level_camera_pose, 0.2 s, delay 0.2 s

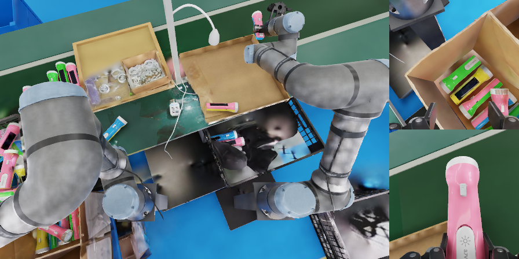R 340 803 864, -15 74 65, 98 18 1, 42. L -595 785 -41, 34 94 -2, -34 10 -94, 64. Camera 954, -1 94 35, 100 1 0
R585701466485574565598518501042 L351696240534594498466510406064

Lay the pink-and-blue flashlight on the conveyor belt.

R608724486488574566599507511002
